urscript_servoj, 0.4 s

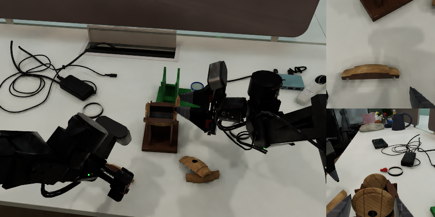R joints 13 122 67 49 -73 1, 427 -45 137, 9 100 -4, 98 -9 -15, 46. L joints -39 84 46 -19 -7 -9, 284 101 52, 47 -25 -84, -46 -89 0, 87. Camera -37 -53 611, 68 7 -73, 11 -99 0
servoj([0.2250, 2.1350, 1.1761, 0.8542, -1.2726, 0.0191]) # right
rq_move(122) # right
servoj([-0.6860, 1.4668, 0.7957, -0.3296, -0.1138, -0.1579]) # left
rq_move(3) # left

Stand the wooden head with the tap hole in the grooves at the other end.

servoj([0.2339, 2.2235, 1.2743, 0.9965, -1.3682, 0.0334]) # right
rq_move(154) # right
rq_move(0) # left
